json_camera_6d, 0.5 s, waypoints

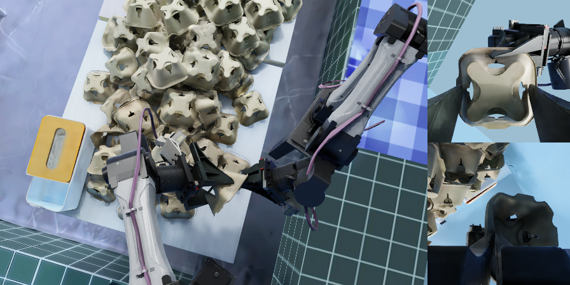R 53 95 739, -81 34 48, -9 73 -68, 1. L 13 102 710, 85 -3 52, 40 -60 -69, 78. Camera 919, 0 -17 -99
{"right": {"position": [0.053, 0.095, 0.739], "rotation": [0.578, 0.596, 0.557, -0.093, 0.727, -0.680], "gripper": 0.001}, "left": {"position": [0.013, 0.102, 0.710], "rotation": [-0.331, -0.798, 0.504, 0.400, -0.602, -0.691], "gripper": 0.078}}

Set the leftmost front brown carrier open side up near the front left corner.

{"right": {"position": [0.054, 0.094, 0.735], "rotation": [0.567, 0.616, 0.547, -0.105, 0.713, -0.694], "gripper": 0.000}, "left": {"position": [0.013, 0.102, 0.709], "rotation": [-0.331, -0.798, 0.503, 0.400, -0.602, -0.691], "gripper": 0.087}}
